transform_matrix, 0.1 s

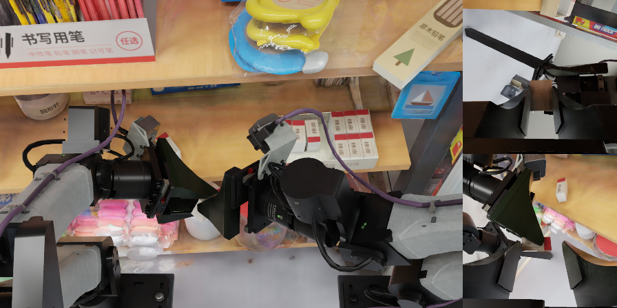R 127 51 95, 54 78 -31, 65 -63 -43, 66. L 131 74 78, 22 -87 -44, 26 -38 89, 31. Camera -249 6 853, 51 4 -86, 2 -100 -3
right matrix: 0.533 0.649 0.543 0.127 -0.032 -0.626 0.779 0.051 0.846 -0.432 -0.313 0.095; gripper: 0.066
left matrix: 0.941 0.255 0.224 0.131 0.311 -0.384 -0.870 0.074 -0.136 0.888 -0.440 0.078; gripper: 0.031

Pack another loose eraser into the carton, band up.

right matrix: 0.544 0.654 0.526 0.124 -0.032 -0.610 0.792 0.056 0.838 -0.447 -0.311 0.098; gripper: 0.067
left matrix: 0.940 0.256 0.224 0.131 0.311 -0.383 -0.870 0.074 -0.137 0.887 -0.440 0.078; gripper: 0.021
